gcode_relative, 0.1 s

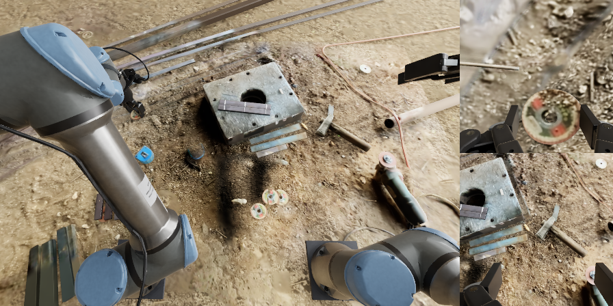R 375 -355 478, 46 1 -89, 3 -100 1, 88. L 608 447 -6, -4 -4 -100, -43 -90 5, 60. Camera 76 25 813, 38 0 -92, 1 -100 0

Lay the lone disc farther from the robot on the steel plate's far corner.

T2 G91 G1 X0.0 Y0.0 Z12.6 A0.1 B-0.2 C0.0 S50.0
